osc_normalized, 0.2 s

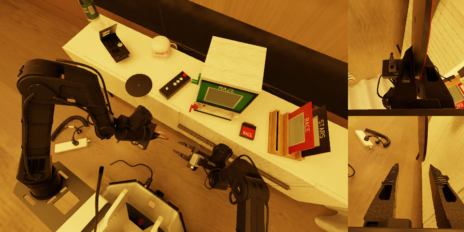R 314 27 213, -11 99 -2, 94 11 34, 33. L 297 123 269, 42 -34 -84, 91 12 40, 4. Camera 183 -33 919, 32 21 -92, 54 -84 0

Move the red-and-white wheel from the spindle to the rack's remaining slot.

[0.000, 0.000, 0.000, 0.000, 0.000, 0.000, 0.36, -0.017, -0.023, -0.029, -0.034, 0.034, -0.012, 1.00]
